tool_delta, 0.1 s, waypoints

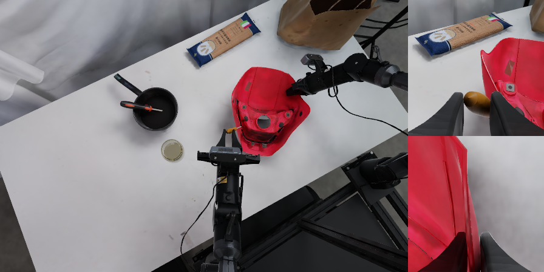R 303 820 318, -56 83 0, 80 54 24, 8. L 69 680 136, 8 37 93, 100 -4 -6, 18. Camera 896, 0 98 19, 100 0 0

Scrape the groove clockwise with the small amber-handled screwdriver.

R498517496496498487492 L488430489514495501482
